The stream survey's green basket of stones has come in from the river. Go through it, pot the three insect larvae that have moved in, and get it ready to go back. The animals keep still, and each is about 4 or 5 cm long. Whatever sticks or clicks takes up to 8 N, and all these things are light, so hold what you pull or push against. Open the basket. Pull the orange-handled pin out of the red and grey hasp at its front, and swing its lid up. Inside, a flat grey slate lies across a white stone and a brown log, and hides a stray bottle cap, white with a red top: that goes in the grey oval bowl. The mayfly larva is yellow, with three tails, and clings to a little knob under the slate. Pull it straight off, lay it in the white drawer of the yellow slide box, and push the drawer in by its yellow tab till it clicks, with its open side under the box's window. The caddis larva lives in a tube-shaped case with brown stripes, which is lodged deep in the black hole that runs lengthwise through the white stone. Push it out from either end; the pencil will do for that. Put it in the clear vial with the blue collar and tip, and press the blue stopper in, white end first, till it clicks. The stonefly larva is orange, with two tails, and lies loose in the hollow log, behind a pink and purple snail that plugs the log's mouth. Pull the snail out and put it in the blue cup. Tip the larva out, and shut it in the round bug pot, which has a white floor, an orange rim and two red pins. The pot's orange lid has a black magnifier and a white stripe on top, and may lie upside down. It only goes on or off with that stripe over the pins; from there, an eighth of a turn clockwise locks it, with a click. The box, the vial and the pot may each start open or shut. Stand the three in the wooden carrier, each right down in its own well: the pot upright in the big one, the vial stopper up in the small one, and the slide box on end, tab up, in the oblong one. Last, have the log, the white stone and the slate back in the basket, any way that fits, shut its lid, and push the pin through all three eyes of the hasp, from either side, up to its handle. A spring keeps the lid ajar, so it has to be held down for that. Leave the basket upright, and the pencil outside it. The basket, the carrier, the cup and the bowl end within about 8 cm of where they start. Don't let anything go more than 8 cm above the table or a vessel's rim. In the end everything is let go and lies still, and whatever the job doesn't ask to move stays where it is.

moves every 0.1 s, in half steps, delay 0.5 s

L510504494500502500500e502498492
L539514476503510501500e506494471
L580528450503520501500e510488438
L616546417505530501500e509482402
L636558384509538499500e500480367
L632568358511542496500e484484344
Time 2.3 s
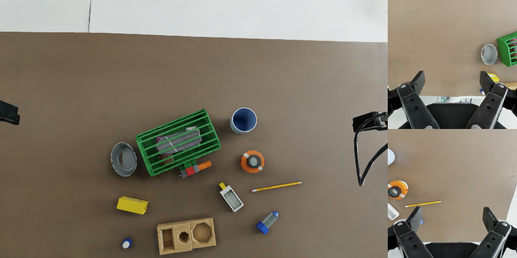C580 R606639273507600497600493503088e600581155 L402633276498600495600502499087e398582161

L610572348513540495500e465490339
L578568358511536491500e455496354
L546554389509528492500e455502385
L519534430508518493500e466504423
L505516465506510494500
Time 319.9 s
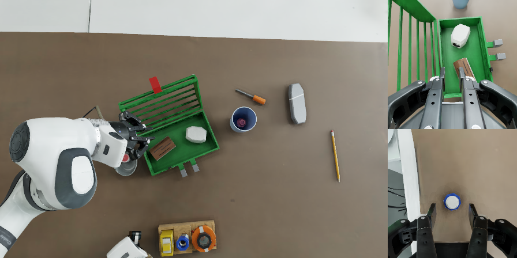C580 R454714191467594505512499599051e569590163 L474684276552584515529500404024e406583163

R486516499
R487510498
R487508498
R490506499
R490508499
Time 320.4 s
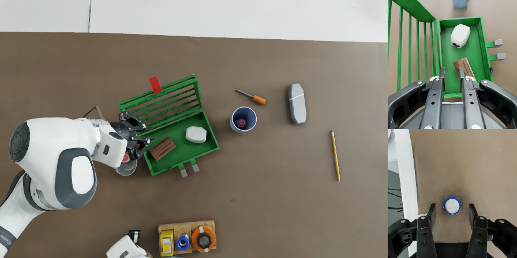C580 R453716192467594505512499599051e567591165 L474684276552584515529500404024e406583163

R492508498
R492508498
R492508498
R492508498
R492508498
R492508498
R492506498
R495504499
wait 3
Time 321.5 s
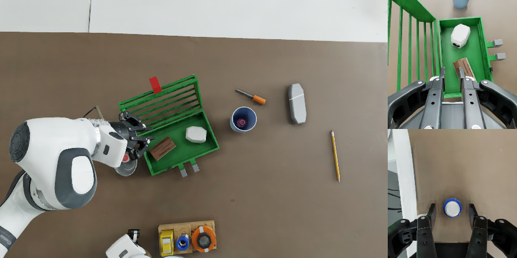C580 R452717192467594505512499599051e566592166 L474684276552584515529500404024e406583163

hold
hold
hold
hold
hold
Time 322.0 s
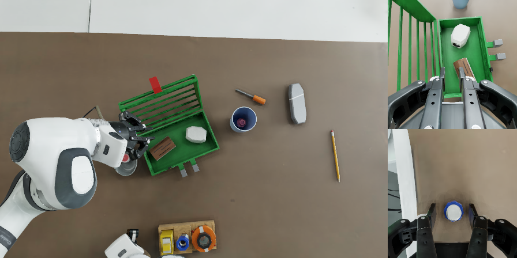C580 R451718191466594504512500599051e565593167 L474684276552584515529500404024e406583163

hold
hold
R501498502500498500460
R501498502500498500460
R501498502500498500460
R503498501500498500467
R503498501500498500473
R503498501500498500473
R503498501500498500473
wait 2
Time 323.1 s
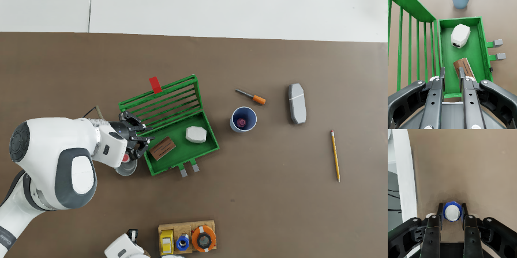C580 R451718191466594504512500599028e565593167 L474684276552584515529500404024e406583163

hold
hold
hold
hold
hold
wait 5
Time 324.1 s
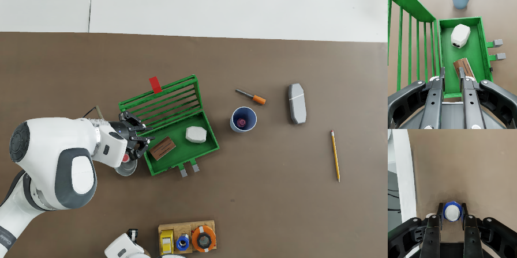C580 R451718192466594504512500599028e565593167 L474684276552584515529500404024e406583163

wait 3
R503474501506496499490
R502446503511492498490
R502440508523484496490
R505444513533476492490
R507458519542470489490
R505472520547468488490
R504480523547470488490
R502480522546472487490
